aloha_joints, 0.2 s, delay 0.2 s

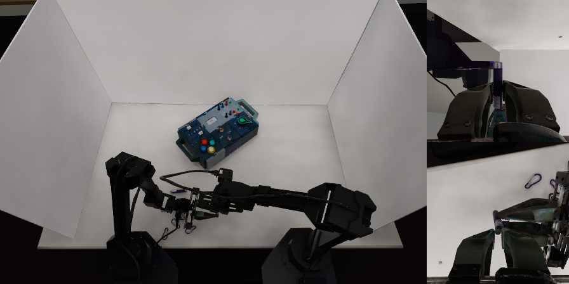R joints 62 -2 36 1 49 72, 145 -1 150, 2 12 -99, 19 97 12, 7. L joints -22 28 61 -102 74 -3, 145 12 107, -17 -95 -26, 98 -17 -1, 12. Camera -127 5 1078, 51 0 -86, -3 -100 -2
[-0.377, 0.488, 1.069, -1.788, 1.296, -0.051, 0.18, 1.077, -0.026, 0.620, 0.018, 0.859, 1.263, 0.11]

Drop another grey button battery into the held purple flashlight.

[-0.377, 0.488, 1.069, -1.788, 1.296, -0.051, 0.00, 1.088, -0.025, 0.615, 0.016, 0.856, 1.268, 0.05]
